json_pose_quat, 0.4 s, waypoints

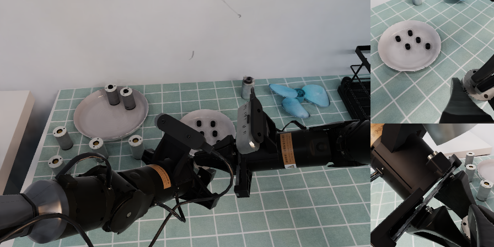R 329 24 137, 16 93 -33, 99 -17 -2, 0. L 327 26 106, 59 -51 -63, -66 -75 0, 30. Camera 18 36 566, 67 3 -74, -1 -100 -5
{"right": {"position": [0.329, 0.024, 0.137], "rotation": [0.380, -0.627, -0.520, -0.439], "gripper": 0.000}, "left": {"position": [0.327, 0.026, 0.106], "rotation": [0.149, 0.845, -0.317, 0.405], "gripper": 0.030}}

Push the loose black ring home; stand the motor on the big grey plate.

{"right": {"position": [0.340, -0.006, 0.176], "rotation": [0.364, -0.640, -0.500, -0.456]}, "left": {"position": [0.329, 0.024, 0.115], "rotation": [0.154, 0.840, -0.312, 0.415], "gripper": 0.014}}
